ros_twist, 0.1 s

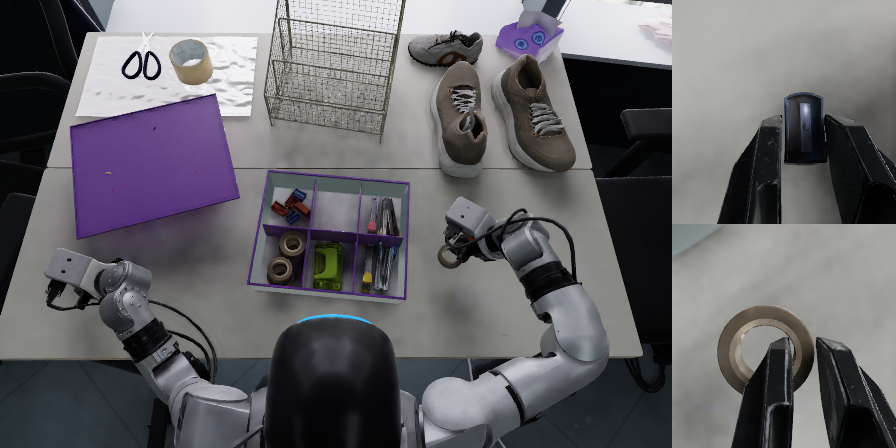R 311 -226 64, 24 35 -91, 80 -60 -2, 11. L 235 457 55, 17 77 -61, 97 -22 -1, 18. Camera -2 7 851, 41 -1 -91, 1 -100 1

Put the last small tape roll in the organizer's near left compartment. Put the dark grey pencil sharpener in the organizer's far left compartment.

right_twist: {linear: {x: 0.001, y: -0.001, z: -0.020}, angular: {x: 0.00, y: 0.00, z: 0.00}}
right_gripper: {position: 0.000}
left_twist: {linear: {x: 0.001, y: -0.001, z: -0.017}, angular: {x: -0.04, y: 0.07, z: 0.00}}
left_gripper: {position: 0.000}
